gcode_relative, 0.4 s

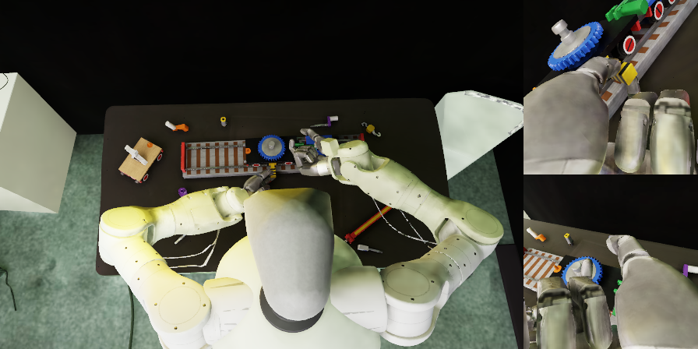R 490 -73 196, 88 46 -11, 44 -70 57, 32, tips -33 -75 200, -29 -113 199, -15 -76 99, 4 -80 92, 22 -87 79. L 424 6 54, 63 -77 1, -18 -16 -97, 17, tips -31 91 192, -30 115 191, -12 79 97, 5 80 91, 24 86 80. Camera 3 52 1301, 32 -1 -95, -7 -100 -1

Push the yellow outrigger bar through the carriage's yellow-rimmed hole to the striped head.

T1 G91 G1 X0.0 Y0.0 Z0.0 A0.0 B0.0 C0.0 S34.2
T2 G91 G1 X5.8 Y0.0 Z-0.7 A0.0 B0.0 C0.0 S0.0
